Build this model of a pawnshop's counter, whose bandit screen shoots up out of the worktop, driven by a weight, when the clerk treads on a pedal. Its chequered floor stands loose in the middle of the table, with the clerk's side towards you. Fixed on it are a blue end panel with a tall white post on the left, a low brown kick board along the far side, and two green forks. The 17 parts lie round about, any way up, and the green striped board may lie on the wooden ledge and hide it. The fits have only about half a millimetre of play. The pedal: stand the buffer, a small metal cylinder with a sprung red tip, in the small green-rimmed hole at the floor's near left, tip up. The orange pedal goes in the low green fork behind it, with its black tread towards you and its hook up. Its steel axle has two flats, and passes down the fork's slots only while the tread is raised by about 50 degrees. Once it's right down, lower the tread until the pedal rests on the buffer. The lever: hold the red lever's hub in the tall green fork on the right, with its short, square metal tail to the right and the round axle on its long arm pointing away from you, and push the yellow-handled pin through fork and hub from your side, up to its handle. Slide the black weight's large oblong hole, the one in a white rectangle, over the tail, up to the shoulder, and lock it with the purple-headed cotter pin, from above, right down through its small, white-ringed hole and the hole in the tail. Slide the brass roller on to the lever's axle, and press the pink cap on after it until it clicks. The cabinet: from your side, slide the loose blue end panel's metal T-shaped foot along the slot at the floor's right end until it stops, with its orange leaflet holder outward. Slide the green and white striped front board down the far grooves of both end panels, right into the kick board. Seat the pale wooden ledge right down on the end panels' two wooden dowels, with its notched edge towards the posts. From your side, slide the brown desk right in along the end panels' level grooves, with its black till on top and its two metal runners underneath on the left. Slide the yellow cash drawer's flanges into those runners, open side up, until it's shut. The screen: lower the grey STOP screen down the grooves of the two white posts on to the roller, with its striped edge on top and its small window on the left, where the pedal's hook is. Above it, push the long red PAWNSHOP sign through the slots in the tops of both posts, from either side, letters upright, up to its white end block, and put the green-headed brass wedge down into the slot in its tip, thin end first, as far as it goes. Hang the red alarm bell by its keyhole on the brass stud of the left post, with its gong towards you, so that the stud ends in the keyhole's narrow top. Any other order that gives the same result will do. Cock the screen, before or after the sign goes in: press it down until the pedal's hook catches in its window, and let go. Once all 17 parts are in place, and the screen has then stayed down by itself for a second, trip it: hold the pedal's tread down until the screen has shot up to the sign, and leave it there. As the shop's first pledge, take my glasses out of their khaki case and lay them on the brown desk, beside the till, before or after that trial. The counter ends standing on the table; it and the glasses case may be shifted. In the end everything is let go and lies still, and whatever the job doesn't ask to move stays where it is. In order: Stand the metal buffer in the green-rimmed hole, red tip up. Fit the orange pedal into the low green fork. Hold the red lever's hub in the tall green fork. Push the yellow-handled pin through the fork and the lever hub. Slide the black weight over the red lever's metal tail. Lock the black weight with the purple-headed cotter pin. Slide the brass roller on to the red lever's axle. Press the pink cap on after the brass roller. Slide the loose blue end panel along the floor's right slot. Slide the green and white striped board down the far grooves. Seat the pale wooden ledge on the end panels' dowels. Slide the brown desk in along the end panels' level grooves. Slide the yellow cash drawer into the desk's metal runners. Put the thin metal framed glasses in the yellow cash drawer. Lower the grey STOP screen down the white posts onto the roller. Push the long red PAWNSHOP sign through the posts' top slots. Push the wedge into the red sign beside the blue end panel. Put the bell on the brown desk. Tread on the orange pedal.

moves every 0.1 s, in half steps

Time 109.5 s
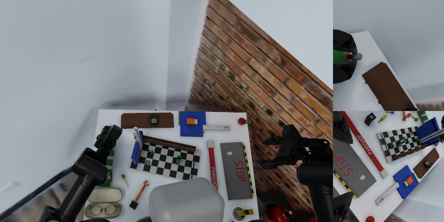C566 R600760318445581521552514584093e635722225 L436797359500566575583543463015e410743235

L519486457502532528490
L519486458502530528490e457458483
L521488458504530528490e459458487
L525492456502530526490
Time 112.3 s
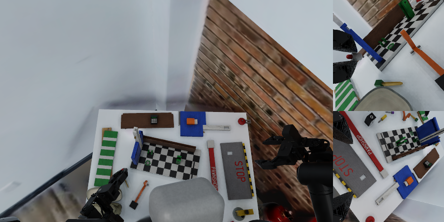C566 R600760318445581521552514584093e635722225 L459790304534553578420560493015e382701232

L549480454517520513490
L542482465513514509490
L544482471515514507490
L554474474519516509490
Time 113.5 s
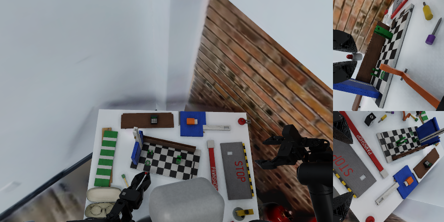C566 R600760318445581521552514584093e635722225 L485787302538548579408532524015e388717229

L500532556488498533490
L498532556488498533490
L498530554488500529490
L498526548490500525490
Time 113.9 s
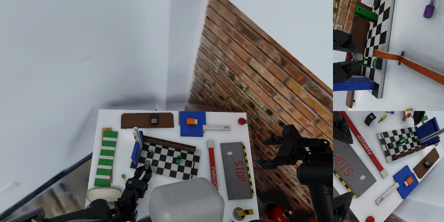C566 R600760318445581521552514584093e635722225 L483796311524564573403512521015e392723235

L497518540495500518490
L500516530497500514490
L498520522497500512490
L499516518497500508490
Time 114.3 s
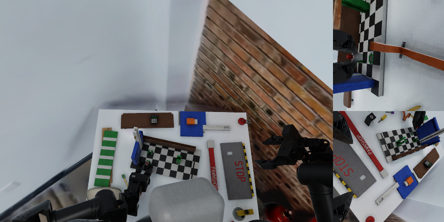C566 R600760318445581521552514584093e635722225 L483800315518569570402503521015e395728239

L497514514496498506490e514518503
L499508512498498506490e512516501
L499508508
L498510506
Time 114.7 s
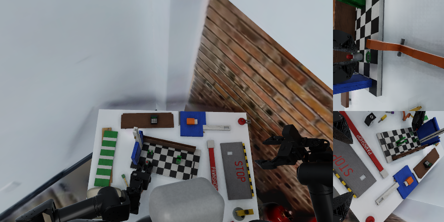C566 R600760318445581521552514584093e635722225 L483803317515570570402501520015e397731239

L498512506
L500512504500500502490
L500508502
hold
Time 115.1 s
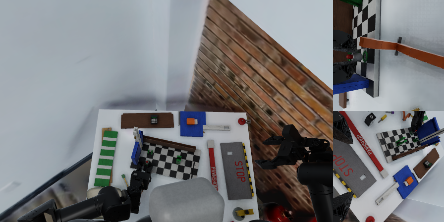C566 R600760318445581521552514584093e635722225 L483805317514570570402500520015e398732240

hold
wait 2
L502506502496502502490
L502510502492502505490
L502506506
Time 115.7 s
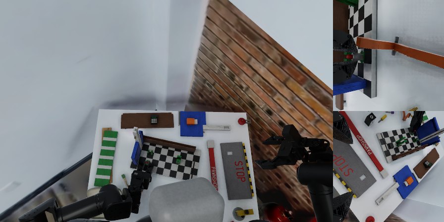C566 R600760318445581521552514584093e635722225 L483806317514573567402499521015e399732241

L501500508
L498502504
L500502502
L500502502
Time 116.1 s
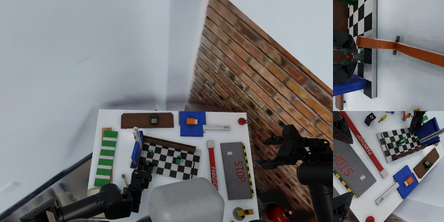C566 R600760318445581521552514584093e635722225 L483807318513573567402499521015e399733241

L500504500
hold
L500506500
L502508500
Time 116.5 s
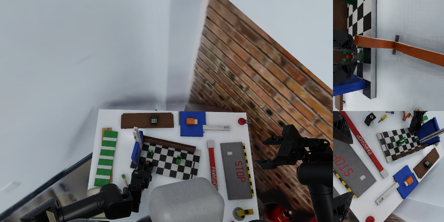C566 R600760318445581521552514584093e635722225 L483807318513573567402499521015e399733241

L500506498
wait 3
L500504500
L500506500502500498490
L500508500504498498490
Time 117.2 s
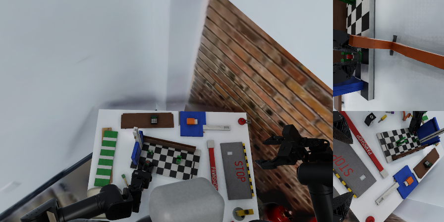C566 R600760318445581521552514584093e635722225 L483808318514572568402499521015e400733241

L500508498506500498490
L500506498
hold
hold
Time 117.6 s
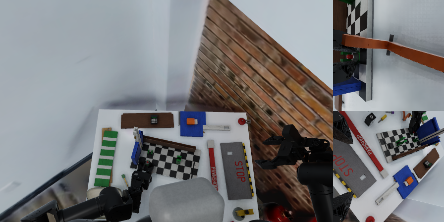C566 R600760318445581521552514584093e635722225 L483809318514570570402500521015e400734239

hold
L500502500498500500514
L500502500498500500513
L500502500500500500511
L498500500500498502505
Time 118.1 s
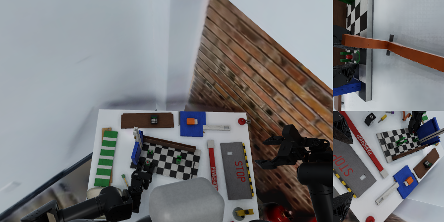C566 R600760318445581521552514584093e635722225 L483809318514570570402500521026e400734240

hold
hold
hold
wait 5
L499492490
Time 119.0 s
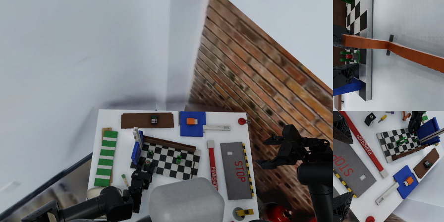C566 R600760318445581521552514584093e635722225 L483809318514571569402499520027e399733239

L497482480
L489462461500504500500
L484450447500506500500
L477444428498510500500
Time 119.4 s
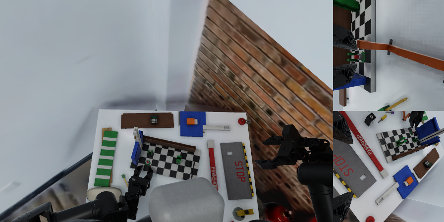C566 R600760318445581521552514584093e635722225 L481802309516571568403499523027e394727237

L474440414496514500500
L472458416494516502500
L476474424496514502500
L475484430496514502500
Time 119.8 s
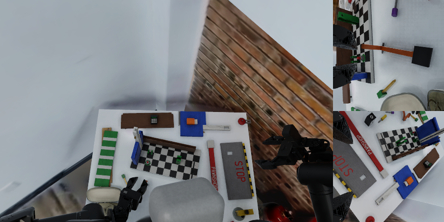C566 R600760318445581521552514584093e635722225 L477794293522573564406499533027e386711234

L485492453496508500500
L483504455496508502500
L482510443496512502500
L477516432494514502500
